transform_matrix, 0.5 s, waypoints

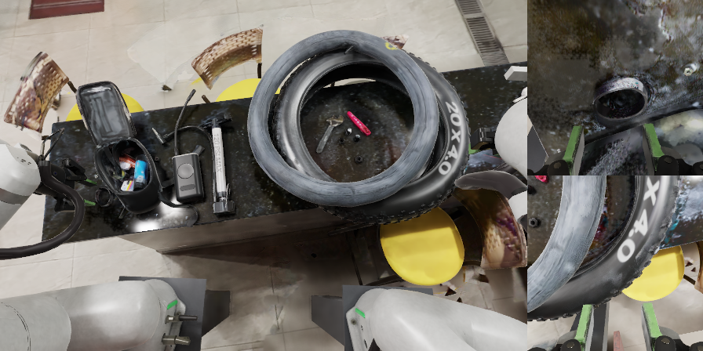R 356 -452 295, 17 0 -99, -1 -100 0, 44. L 290 496 71, 0 -26 -97, 99 15 -4, 53. Camera 67 -5 907, 33 3 -94, 4 -100 -1
right matrix: 0.986 -0.008 0.167 0.356 -0.008 -1.000 -0.002 -0.452 0.167 0.001 -0.986 0.295; gripper: 0.044
left matrix: -0.154 0.988 0.005 0.290 0.954 0.150 -0.260 0.496 -0.257 -0.035 -0.966 0.071; gripper: 0.053

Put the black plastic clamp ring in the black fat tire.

right matrix: 0.986 -0.009 0.167 0.356 -0.009 -1.000 -0.002 -0.452 0.167 0.001 -0.986 0.295
left matrix: -0.137 0.990 0.035 0.294 0.960 0.141 -0.242 0.504 -0.245 0.000 -0.970 0.067
